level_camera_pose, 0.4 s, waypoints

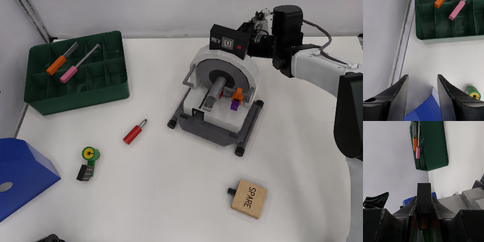R 59 546 530, -87 26 42, 23 97 -11, 16. L -425 420 331, -19 58 79, 98 9 17, 36. Camera 703, -5 86 50, 100 5 0
R515636382413526542523597489016 L394605333481558579598509517036

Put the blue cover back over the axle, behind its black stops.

R515636382413526542523597489003 L391601317463548579593513536036
